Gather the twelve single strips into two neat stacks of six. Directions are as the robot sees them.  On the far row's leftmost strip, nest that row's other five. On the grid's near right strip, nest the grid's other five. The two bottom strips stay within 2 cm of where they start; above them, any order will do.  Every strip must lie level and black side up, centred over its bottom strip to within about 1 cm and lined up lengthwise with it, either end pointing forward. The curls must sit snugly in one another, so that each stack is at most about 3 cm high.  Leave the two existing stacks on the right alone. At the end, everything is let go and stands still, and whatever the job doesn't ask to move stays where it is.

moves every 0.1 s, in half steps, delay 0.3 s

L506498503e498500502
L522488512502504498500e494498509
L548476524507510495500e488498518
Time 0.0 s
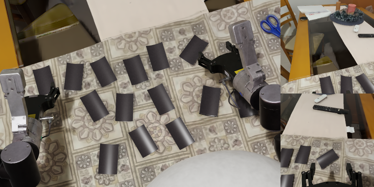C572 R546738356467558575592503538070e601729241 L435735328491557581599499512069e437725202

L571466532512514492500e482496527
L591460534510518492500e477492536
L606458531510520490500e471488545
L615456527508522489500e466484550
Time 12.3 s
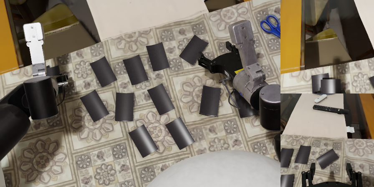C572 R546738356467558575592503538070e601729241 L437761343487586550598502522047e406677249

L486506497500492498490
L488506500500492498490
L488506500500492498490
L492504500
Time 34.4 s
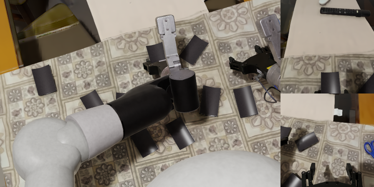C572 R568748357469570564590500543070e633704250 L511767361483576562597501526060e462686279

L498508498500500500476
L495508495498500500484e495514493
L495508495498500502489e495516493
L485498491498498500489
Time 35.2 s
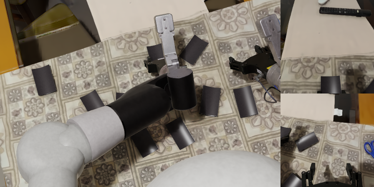C572 R568748357469570564590500543070e633704250 L510768362483576562597500525048e461689278

L447478492
L440478486502498498490
L431478487
L433480487
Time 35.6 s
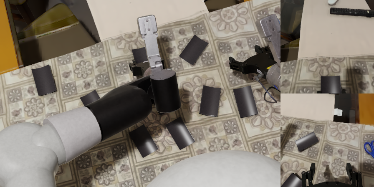C572 R568748357469570564590500543070e633704250 L499765358483577561597501526048e450686277

L431482487502498500490
L431484487
L431484487504498501490
L429484486
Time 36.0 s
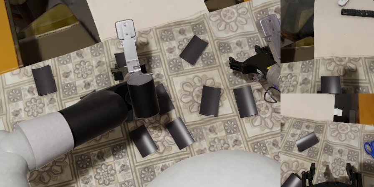C572 R568748357469570564590500543070e633704250 L486763354482577561596501527048e437684274

L431486487502498500490e450474474
L431486489e452472474
L431484489504498501490
L431488487
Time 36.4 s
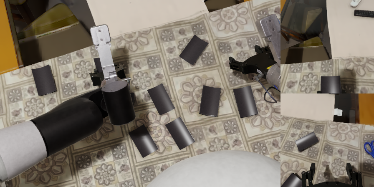C572 R568748357469570564590500543070e633704250 L472762350481577561596501529048e425681268

L431490489
L429490488502498500490
L431490489
L435492489
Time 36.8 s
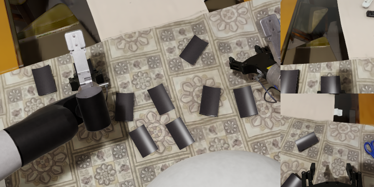C572 R568748357469570564590500543070e633704250 L459761346481577561595501530048e416676262

L440494492
L450494494502498500490
L460492496
L478492500
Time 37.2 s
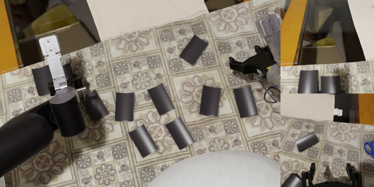C572 R568748357469570564590500543070e633704250 L445761343480577560595500531048e409674254

L481494502
L483494505
L479496504
L481494504
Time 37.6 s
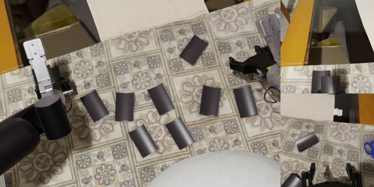C572 R568748357469570564590500543070e633704250 L438761341480578560595500532048e405672250

L483494503
L483494505
L485494505
L487494506
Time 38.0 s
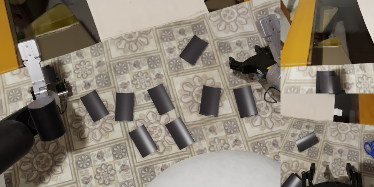C572 R568748357469570564590500543070e633704250 L435762340480578560595500532048e404672248

L491494506
L495492507
L499492506
L499492506
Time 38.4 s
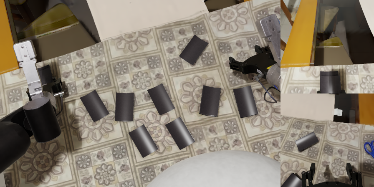C572 R568748357469570564590500543070e633704250 L432762340480578560595500532048e403672247

L498492508
L499494506
L499496504
hold
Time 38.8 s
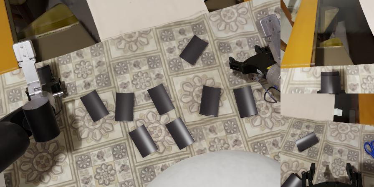C572 R568748357469570564590500543070e633704250 L432762340480577560595500532048e403672247

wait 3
L496506509
L492512519
L499510516500498500514
L503506507500498500514
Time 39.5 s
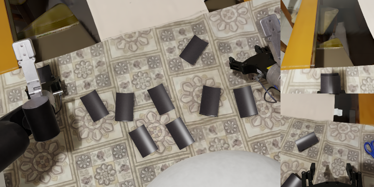C572 R568748357469570564590500543070e633704250 L432761341479577561595500532048e404672247

L504502503500500500510
L502498500
L520488504500506500500
L537480507500510500500
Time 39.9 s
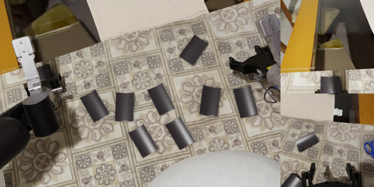C572 R568748357469570564590500543070e633704250 L431763344479577560595501533059e405673249

L559480512502516498500
L573486514502520498500
L573490512502518498500
L575492513502520500500
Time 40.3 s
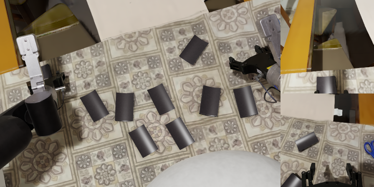C572 R568748357469570564590500543070e633704250 L435761344481577561596501528060e405672250

L577494513502520500500
L579496513502520498500
L551498508500514498500
L549500508500514500500
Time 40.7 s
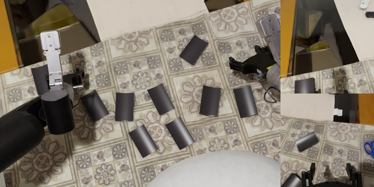C572 R568748357469570564590500543070e633704250 L449759347490576564599500516060e408672254

L563500512502518500500
L577500511502520500500
L547500507502512500500
L549502508502514500500
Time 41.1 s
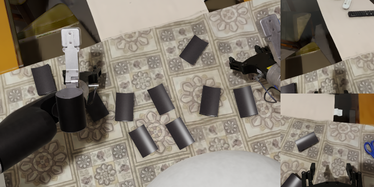C572 R568748357469570564590500543070e633704250 L461758349498575566600500504060e411673258

L561504510502518500500
L577502511500520500500
L548502505500512500500
L549500508502514500500e518512514
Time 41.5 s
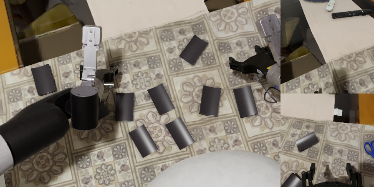C572 R568748357469570564590500543070e633704250 L472758352505574567600500493060e415674262

L561502512502518500500
L579504511500520498500
L549502508500512498500
L549502508502512498500
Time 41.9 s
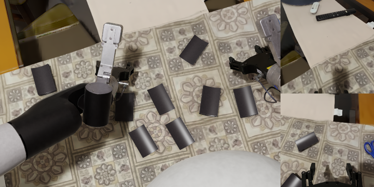C572 R568748357469570564590500543070e633704250 L484759354512573567598501482060e420675266

L563504510502516500500
L578506509500520500500
L548504505500514500500
L546506507502512500500
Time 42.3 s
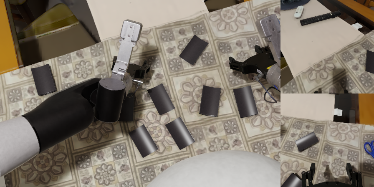C572 R568748357469570564590500543070e633704250 L495759356520572566596500472060e425676270

L561506510502516500500
L578508509500520500500
L548506505500512500500
L546506505502512500500
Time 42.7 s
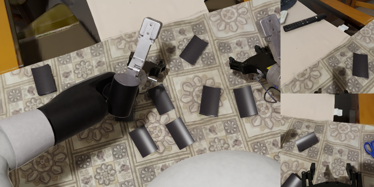C572 R568748357469570564590500543070e633704250 L507759358527572564592500461060e432677274

L553508508502516500500
L558508507500516500500
L544506506500512500500
L528504503502506500500
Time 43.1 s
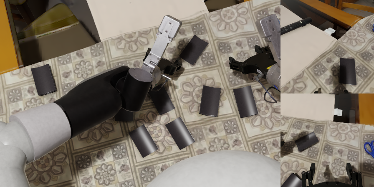C572 R568748357469570564590500543070e633704250 L518760360534571562588500452060e439678277

L522506502502504500500
L524506503500506500500
L524506501500506500500e516516499
L518504501e511518498
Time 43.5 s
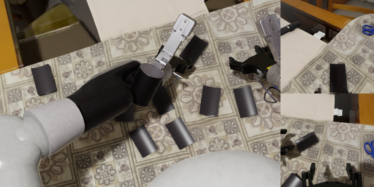C572 R568748357469570564590500543070e633704250 L526761362538571560584501446060e445678279

L518504500498504500500
L520502502
L518502501500504500500
L518502500500506498500
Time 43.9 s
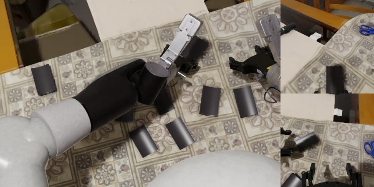C572 R568748357469570564590500543070e633704250 L529762363539571559582501443060e448681279

L510504500
L504502499
L505502497
L505502497
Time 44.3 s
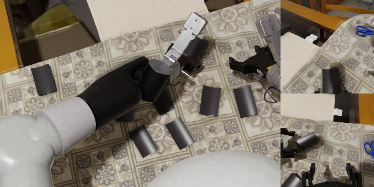C572 R568748357469570564590500543070e633704250 L532762363541571557581501441060e450681280

L505500497
L505500497
hold
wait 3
L506512509502498502500
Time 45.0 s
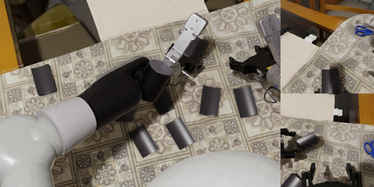C572 R568748357469570564590500543070e633704250 L532762363542570557580501441060e451681280

L513522519
L519528520
L516530522
L511522514
L506514509
L501510504500500500476e507518493
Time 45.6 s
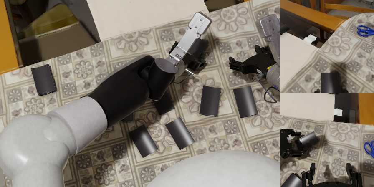C572 R568748357469570564590500543070e633704250 L535766367541570558581502441060e457683280

L498510498498500500476e500520492
L500500500500500500485
L500500500500500500490
L495494505500500500490
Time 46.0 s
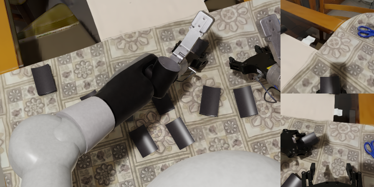C572 R568748357469570564590500543070e633704250 L537767368541570559581502441049e461684280

L498494502500500500490
L498496502
hold
hold
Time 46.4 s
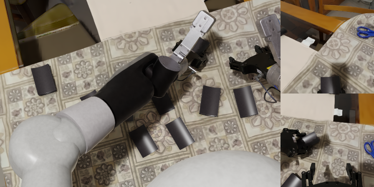C572 R568748357469570564590500543070e633704250 L537766368541570559580503440047e460685280

hold
L498502502
L498504502
L498508500500500500514
L502508498500500500510
L502508498500500500507
L502508500
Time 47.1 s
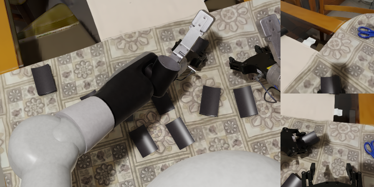C572 R568748357469570564590500543070e633704250 L537767369541570559580503440048e460685280

L500506500500500500480e501514494
L500504498500500500480e499512496
L498504498498500500487
L498504498498500500490
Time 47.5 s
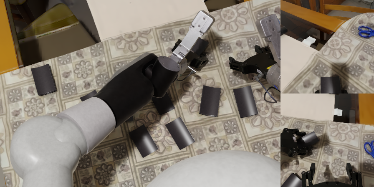C572 R568748357469570564590500543070e633704250 L537767369541569559580503440053e461685280

L498504498498500500490
L498504498500500502490
L498504498
L498504498
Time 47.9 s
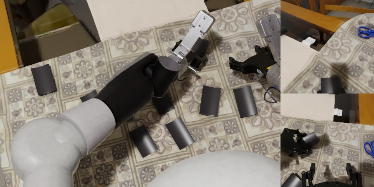C572 R568748357469570564590500543070e633704250 L537767369541569559580503441047e460686279

L487494495500498500490
L477484491498494500490
L453476489498488500490
L441468488500484498490e431502487
L447474492500486498490e440508484
L447480490498484498490
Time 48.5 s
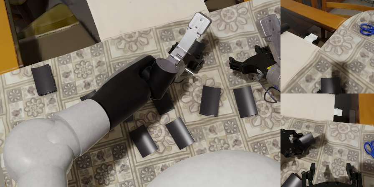C572 R568748357469570564590500543070e633704250 L533767367539571559582503443047e456686279

L440480484500482498490
L434480485500482498490
L434482485499482496490
L433482487501482496490
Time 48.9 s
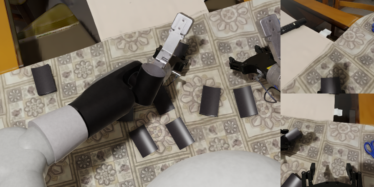C572 R568748357469570564590500543070e633704250 L521763364531572562588503453047e444687276

L431484487500482498490
L434484485498482498490
L433484487500480498490
L433484487500480498490
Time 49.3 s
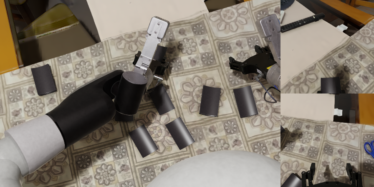C572 R568748357469570564590500543070e633704250 L506762360523572565593502465047e433687271

L434486485500482498490
L431486487500480498490
L432488485500480498490
L431488487500482498490
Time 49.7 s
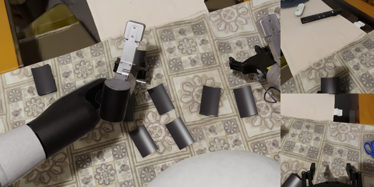C572 R568748357469570564590500543070e633704250 L492760355515573566597501477047e425686265

L429488486500482498490
L429488488500480498490
L431488487500480498490
L431488487500480498490
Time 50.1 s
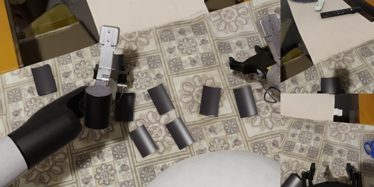C572 R568748357469570564590500543070e633704250 L478760351506574567599501490047e417685259

L429490486500480498490
L429492488500480498490
L429492488500480500490
L429492488500480500490
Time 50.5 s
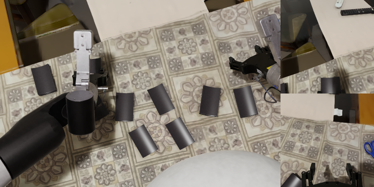C572 R568748357469570564590500543070e633704250 L463759347497575566600501504047e411684253

L433492489500482498490
L438494492500484498490
L448494496502486498490
L458494498502488500490
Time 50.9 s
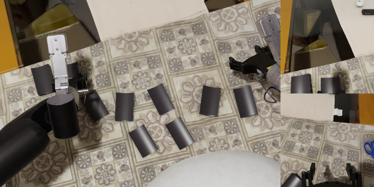C572 R568748357469570564590500543070e633704250 L449759344488576563599501517047e407683247

L476494499502492500490
L479492502502492498490
L477494502502492498490
L477494504502494500490
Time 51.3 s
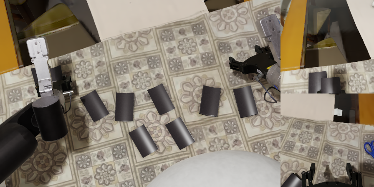C572 R568748357469570564590500543070e633704250 L439760342483577562597501525047e404682243

L481496504502494500490
L483494505
L485494503502494498490
L485494505502494498490
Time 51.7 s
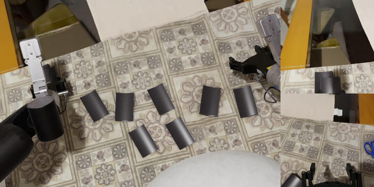C572 R568748357469570564590500543070e633704250 L435760341481577561596501528047e404681242

L485494505
L489492504
L497492506
L501492506
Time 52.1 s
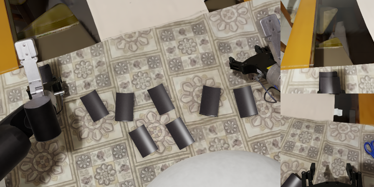C572 R568748357469570564590500543070e633704250 L433761340480577560595501531047e403681242

L501492506
L501492506
L501492506
L501494506
L501496504
L501496504
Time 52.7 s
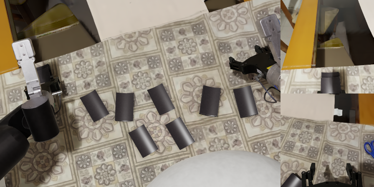C572 R568748357469570564590500543070e633704250 L432760340479577560595501532047e403681241

L502498502
hold
hold
hold
L496506511
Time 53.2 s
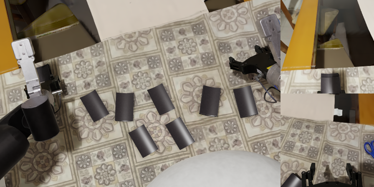C572 R568748357469570564590500543070e633704250 L432760341479577561595501532047e403681241

L491512525
L492512519498500500514
L497508507500500500514
L498502502500500500511
L498498498
L498480498
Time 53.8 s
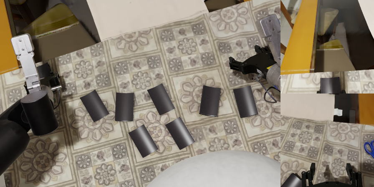C572 R568748357469570564590500543070e633704250 L431761344480577561595500532053e404682243

L496462499
L488440500496512499509
L482428499492522498509
L475446503494520499506
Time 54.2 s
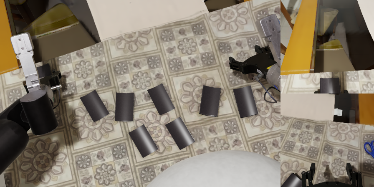C572 R568748357469570564590500543070e633704250 L431759344480577561595500532060e404680243

L481476502496516499500
L480492498494514501500
L480494496492516500500
L484496499496508501500
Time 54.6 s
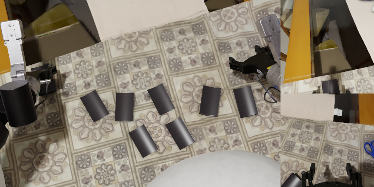C572 R568748357469570564590500543070e633704250 L429749344490580559598499518069e400674239

L486500497
L494504497
L494504497
L494504497
